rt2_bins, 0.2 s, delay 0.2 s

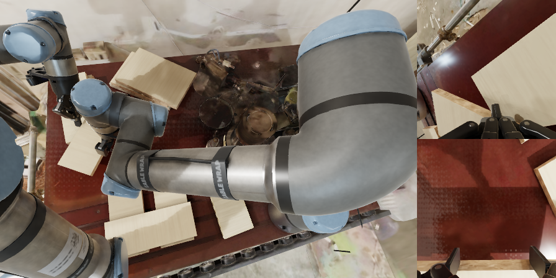R 375 186 70, 9 15 -98, -85 52 0, 88. L 446 297 88, -57 15 -81, 71 -42 -57, 0. Camera 88 0 747, 31 -18 -93, -23 -97 11

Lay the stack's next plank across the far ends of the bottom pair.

0 119 125 128 128 129 118 0 122 122 128 128 127 119 255
